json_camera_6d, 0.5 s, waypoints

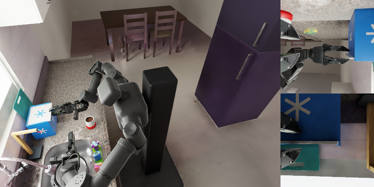R -689 139 1297, -95 21 -22, 0 -72 -69, 34. L -491 289 1199, -28 -66 70, 0 -73 -69, 32. Camera 1164, 0 -73 -69
{"right": {"position": [-0.689, 0.139, 1.297], "rotation": [0.307, 0.656, -0.690, 0.001, -0.725, -0.689], "gripper": 0.034}, "left": {"position": [-0.491, 0.289, 1.199], "rotation": [-0.960, 0.191, -0.207, 0.002, -0.728, -0.685], "gripper": 0.032}}

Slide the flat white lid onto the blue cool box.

{"right": {"position": [-0.659, 0.131, 1.305], "rotation": [0.305, 0.656, -0.690, -0.005, -0.724, -0.690], "gripper": 0.035}, "left": {"position": [-0.491, 0.289, 1.199], "rotation": [-0.959, 0.192, -0.206, 0.001, -0.728, -0.686], "gripper": 0.032}}
